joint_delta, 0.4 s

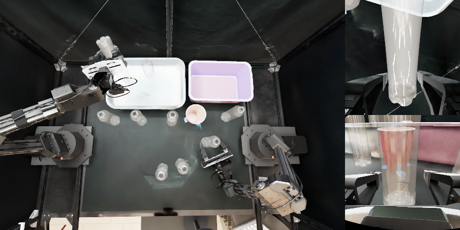R joints 44 39 46 112 -91 -6, 20 -194 46, 92 38 -5, 38 -92 1, 66. L joints 29 -11 26 70 60 73, 350 225 281, 88 3 -47, -16 96 -23, 50. Camera -2 0 857, 18 -3 -98, 0 -100 3

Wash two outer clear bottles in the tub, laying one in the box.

R505498496502502500501 L500500500500500500475
